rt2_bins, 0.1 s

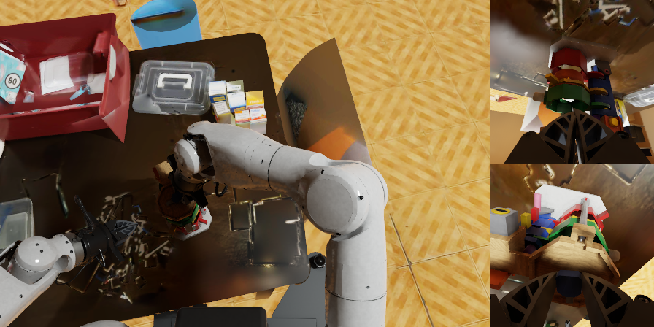R 374 146 238, -8 33 -94, -79 -59 -14, 25. L 298 261 215, 47 -54 -70, 76 66 1, 3. Camera 69 -40 1194, 38 2 -92, 1 -100 -1

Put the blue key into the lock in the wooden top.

0 128 128 127 128 128 128 255 128 128 128 128 128 128 244
